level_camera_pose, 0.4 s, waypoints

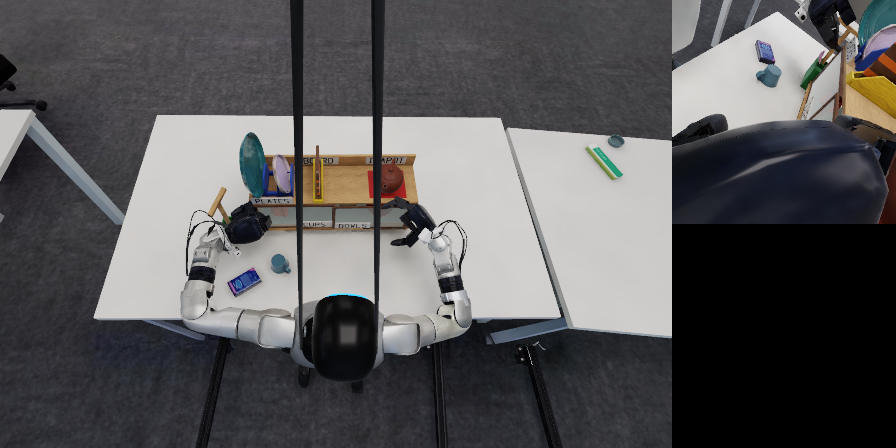R 160 849 443, -92 37 -10, -28 -50 82, 88, tips -24 29 118, -27 133 119, -53 46 56. L -225 877 489, -6 48 87, 100 5 4, 15, tips 6 73 122, 12 104 121, 51 52 62. Camera 1049, 2 89 46, 100 -2 0
R540712361408537490472450582088t500500500i500500500m500500500 L444719372494548587600505504015t500500500i500500500m500500500

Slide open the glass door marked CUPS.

R548720349405528512494443582094 L444719372494548587600505504010i500501500
